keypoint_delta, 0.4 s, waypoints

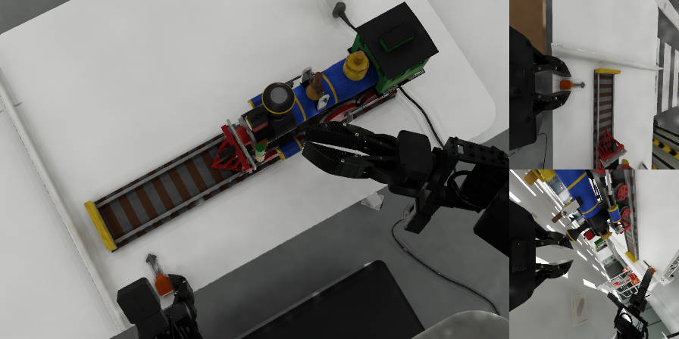R 83 868 225, -98 -8 20, -13 -53 -84, 28. L -157 1078 25, -23 85 48, 88 -3 47, 38. Camera 1101, 0 98 21, 100 0 0

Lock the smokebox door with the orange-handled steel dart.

R500500500501503504499498496 L500504504467502481535499518
